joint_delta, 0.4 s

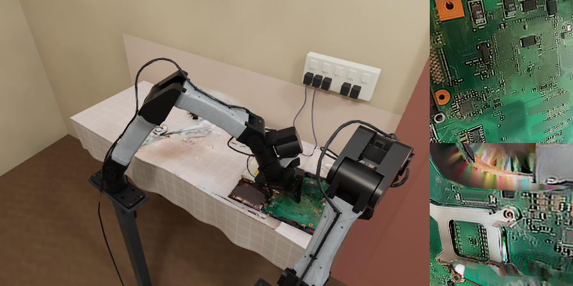R joints -4 113 80 -62 -24 -12, 345 -266 44, -5 42 -91, 11 -90 -42, 88. L joints -57 125 95 -35 6 -62, 268 -131 46, 15 -41 -90, 3 -91 42, 88. Camera -347 -379 783, 59 49 -64, 64 -77 0

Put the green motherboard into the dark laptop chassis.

R501497495479499507501 L528505487496494519499
